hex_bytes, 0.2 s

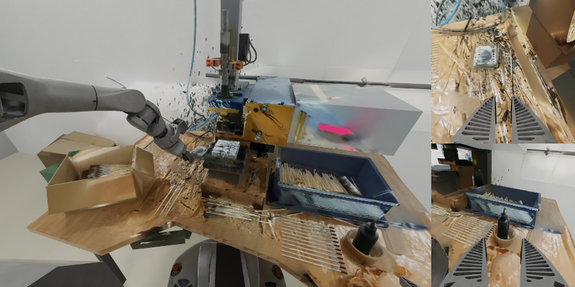R 442 452 156, 0 49 87, 99 -10 5, 73. L -133 495 650, 27 86 43, 84 1 -54, 31. Base. Camera 588, -1 53 85, 100 1 0

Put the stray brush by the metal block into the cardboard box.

8008008008008008006248378CA8E27F082E7E2BAF800800800
